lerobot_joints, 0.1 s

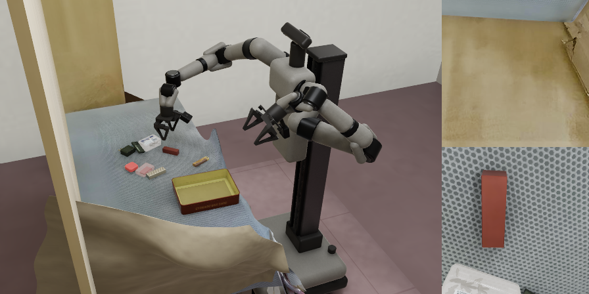R joints -35 59 -33 -105 -27 -27 -81, 463 -217 113, 4 7 -100, 61 79 8, 89. L joints 52 71 126 -141 5 -66 -67, 279 261 358, 79 0 -62, -3 100 -4, 89. Camera 829 1504 1233, -28 -78 -56, -94 33 0
{"right_j1.pos": -35.2, "right_j2.pos": 58.5, "right_j3.pos": -33.2, "right_j4.pos": -104.8, "right_j5.pos": -27.2, "right_j6.pos": -27.3, "right_j7.pos": -81.2, "right_grip.pos": 99, "left_j1.pos": 52.3, "left_j2.pos": 70.7, "left_j3.pos": 126.3, "left_j4.pos": -141.1, "left_j5.pos": 5.1, "left_j6.pos": -66.5, "left_j7.pos": -67.3, "left_grip.pos": 99}

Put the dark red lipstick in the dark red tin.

{"right_j1.pos": -37.3, "right_j2.pos": 58.0, "right_j3.pos": -37.0, "right_j4.pos": -104.0, "right_j5.pos": -28.9, "right_j6.pos": -25.6, "right_j7.pos": -81.6, "right_grip.pos": 99, "left_j1.pos": 52.3, "left_j2.pos": 70.7, "left_j3.pos": 126.3, "left_j4.pos": -141.1, "left_j5.pos": 5.1, "left_j6.pos": -66.5, "left_j7.pos": -67.3, "left_grip.pos": 99}
